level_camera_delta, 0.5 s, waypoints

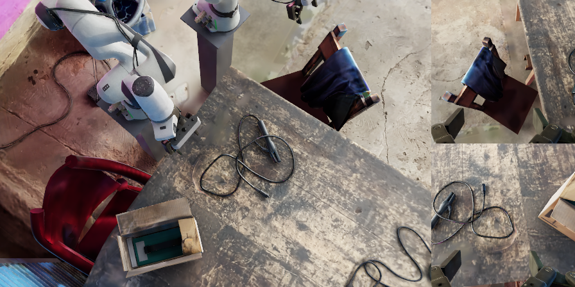R -95 1631 390, 32 90 -29, -64 -2 -77, 88. L 339 1610 876, 36 88 -31, -66 0 -75, 88. Camera 2015, 0 97 23, 100 0 0

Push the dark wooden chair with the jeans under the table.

R451507491502506494500 L519524530496487511500
